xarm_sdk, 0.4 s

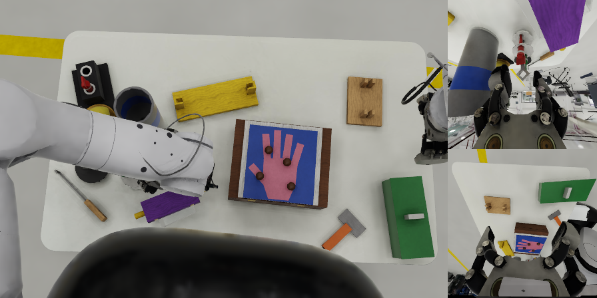R 415 -400 242, 2 -14 -99, -99 -10 0, 123. L 304 175 148, 6 45 -89, -99 13 0, 45. Camera 170 -9 1092, 20 2 -98, 8 -100 0
right.set_servo_cartesian([415.0, -399.9, 242.2, -179.8, -8.4, -84.2])
right.set_gripper_position(850)
left.set_servo_cartesian([303.6, 174.6, 148.2, -180.0, 27.1, -97.5])
left.set_gripper_position(313)

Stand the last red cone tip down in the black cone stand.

right.set_servo_cartesian([415.3, -399.8, 242.2, -179.7, -8.3, -84.2])
left.set_servo_cartesian([305.6, 174.6, 136.1, -179.6, 28.9, -98.2])
left.set_gripper_position(318)
